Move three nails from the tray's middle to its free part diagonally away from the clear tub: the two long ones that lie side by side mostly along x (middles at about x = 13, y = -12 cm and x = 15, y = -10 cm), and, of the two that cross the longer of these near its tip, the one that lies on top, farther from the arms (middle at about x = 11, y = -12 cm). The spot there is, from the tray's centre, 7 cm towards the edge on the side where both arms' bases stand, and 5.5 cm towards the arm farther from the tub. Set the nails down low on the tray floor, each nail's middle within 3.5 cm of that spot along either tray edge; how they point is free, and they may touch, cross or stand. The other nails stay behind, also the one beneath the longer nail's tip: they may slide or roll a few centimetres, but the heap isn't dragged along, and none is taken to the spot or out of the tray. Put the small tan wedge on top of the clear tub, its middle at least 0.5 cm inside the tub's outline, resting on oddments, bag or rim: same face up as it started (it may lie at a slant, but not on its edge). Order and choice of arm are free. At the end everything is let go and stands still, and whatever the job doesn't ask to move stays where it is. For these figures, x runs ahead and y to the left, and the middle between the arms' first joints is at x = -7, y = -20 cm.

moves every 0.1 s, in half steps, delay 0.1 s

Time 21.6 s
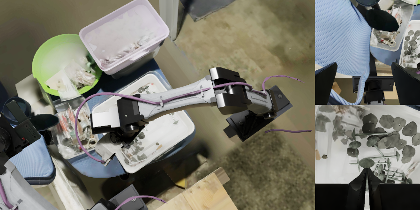C577 R477740288484598485420496560003 L411679273477589538582497556087

R528494499496532502498
R537488498495542504498
R541488499493550502498
R544492498496552502498
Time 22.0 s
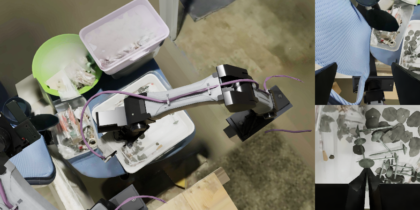C577 R482738288480597485432497573003 L411679273477589538582497556087

R546500499496556502498
R550506500499556502498
R549512502500558503498
R548514503502558504498
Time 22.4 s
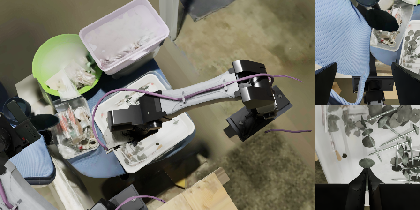C577 R489738287474596487453499588003 L411679273477589538582497556087

R544520505502558504498
R542524507503558502498
R538530509503556502498
R536536509505554504498
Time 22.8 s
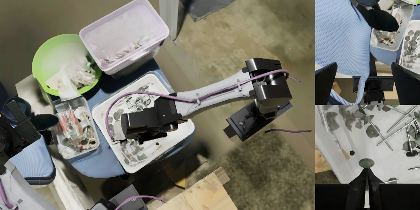C577 R496740286469595493477499597003 L411679273477589538582497556087

R532546511504540501498
R527552511506526499498
R522546511506516499498
R516542512507508498498
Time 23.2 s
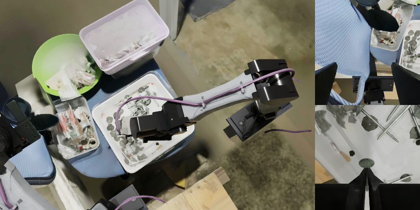C577 R500746286467595498492500600003 L411679273477589538582497556087

R512540511507506498498
R510534510507504498498
R513536512508504496498
R513538512508502496498
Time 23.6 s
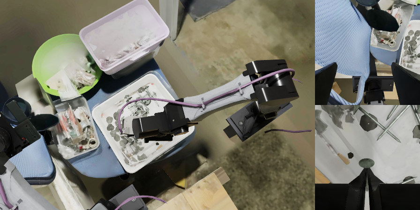C577 R501748286466594498494500600003 L411679273477589538582497556087

R512540511508502496498
R514540511508502493498
R508532509508502496498
R501526508507502498498
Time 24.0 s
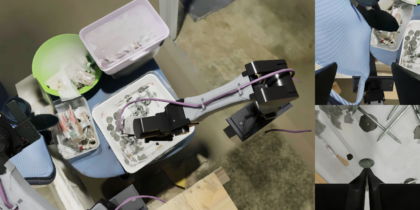C577 R500749286465594498494500600003 L411679273477589538582497556087

R504528508507502498498
R506528509508502496498
R507528510506502495498
R508528509508502493498
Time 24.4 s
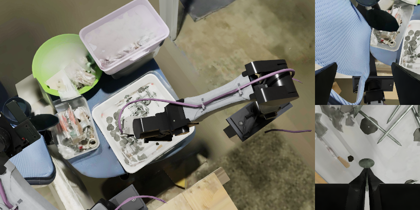C577 R500749286464593498494500600003 L411679273477589538582497556087

R508528509508502493498
R508528509506502495498
R507524508506502495498
R505516506
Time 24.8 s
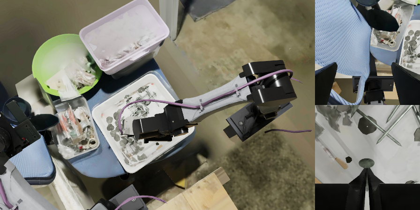C577 R500751287466594500494498600003 L411679273477589538582497556087

R505510504
R503506502
R504504501
R502502501
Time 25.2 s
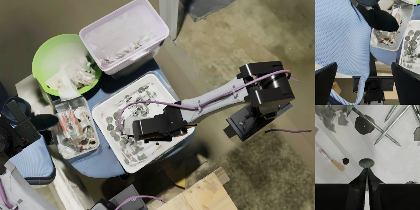C577 R501752287467594501495497600003 L411679273477589538582497556087

hold
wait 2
R498500499499500502514
R498500499499500502510
R500500500500500500507
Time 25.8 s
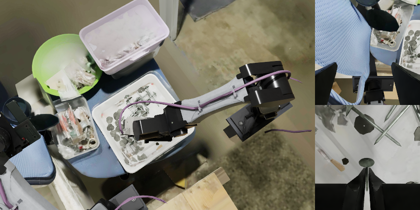C577 R501752287466594501495497600013 L411679273477589538582497556087

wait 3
R496490499499500502500
R490482497
R488468496499500504500
R484454495498500506500
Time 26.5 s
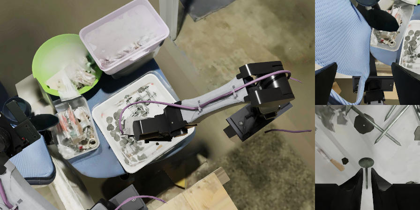C577 R502753288468595502494496600013 L411679273477589538582497556087

R470436497497508508500
R457420500498514509500
R437416507497526508500
R425420516498534503500
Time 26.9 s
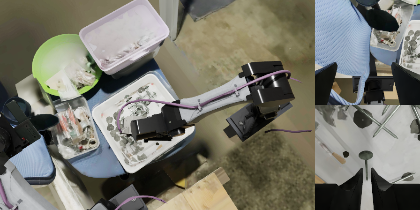C577 R500745287471596503498496600013 L411679273477589538582497556087

R412446521497542498500
R409470527496544492500
R407482527496546489500
R409484527494542491500
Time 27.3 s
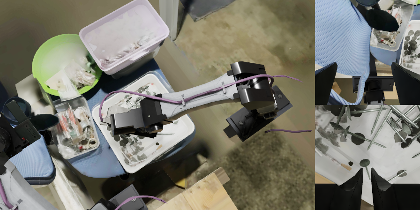C577 R489740290481598508519496598013 L411679273477589538582497556087

R428482519496532499500
R442494514494528501500
R452500511496526499500
R452508511496524499500
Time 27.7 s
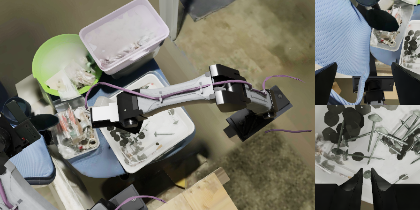C577 R480741292487599510533495594013 L411679273477589538582497556087

R464508511496520499500
R476506509496514502500
R484502505496510505500
R486504505498508503500
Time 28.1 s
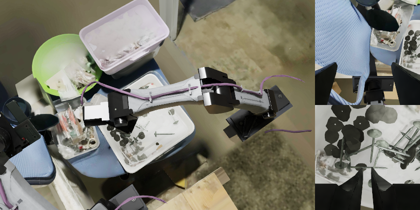C577 R477744293489599510540495592013 L411679273477589538582497556087

R489508504498508503500
R491514506498508503500
R494518505499506502500
R501520508498506499500
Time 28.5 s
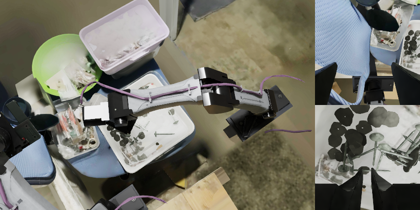C577 R476745293487599510542496591013 L411679273477589538582497556087

R500514507
R501510508
R498506509
R498506509
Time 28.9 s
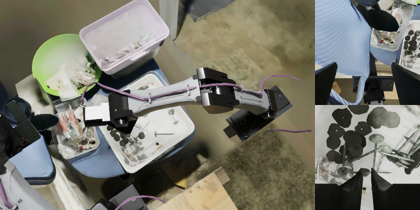C577 R476746293487599510543496590013 L411679273477589538582497556087

R498506509
R498506509
R500506507
R500504503
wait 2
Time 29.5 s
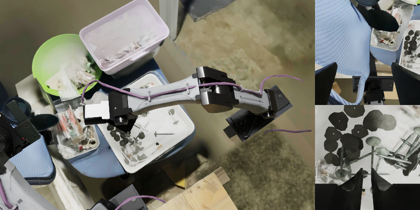C577 R476747294488599510544496590013 L411679273477589538582497556087

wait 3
R502502507
R505506516
R508516516
R509518512501500498500
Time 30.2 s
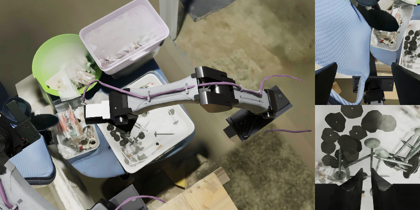C577 R476750295489599509545496589013 L411679273477589538582497556087

R506512505
R502510501
R502510501
R502510501
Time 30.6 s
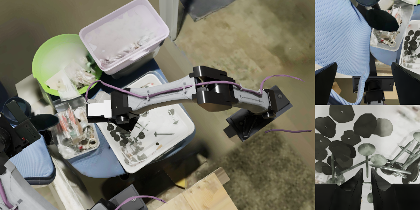C577 R477753296490599510545496589013 L411679273477589538582497556087

R502508501
R500510500
R497504500
R494502501500498503500
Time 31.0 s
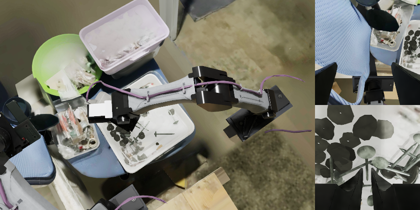C577 R477754296489599510545496589013 L411679273477589538582497556087

R493502500
R494502501
R494502501
R494502501
R494502501
R494502501
R494502501
R496502499
R496502499
R497502500
R497502500
R497502500
R497502500
R497502500502498501487
R497502500502498501487
hold
